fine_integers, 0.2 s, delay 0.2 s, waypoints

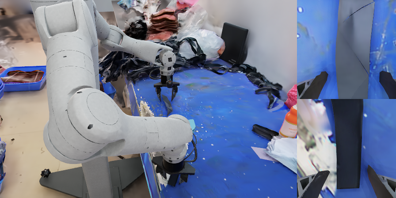R 273 -302 13, 8 12 -99, 83 -56 0, 55. L 415 226 12, -1 -14 -99, -100 7 0, 69. Camera 75 -765 683, 19 82 -54, 97 -23 0
27329,-30163,1278,-27070,-14392,-1884,5477,41521,22642,1250,20715,-22146,1527,6948

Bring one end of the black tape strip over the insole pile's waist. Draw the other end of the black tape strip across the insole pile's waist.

27199,-30179,1362,-26958,-14440,-1992,1524,41521,22642,1250,20631,-22174,1631,2962
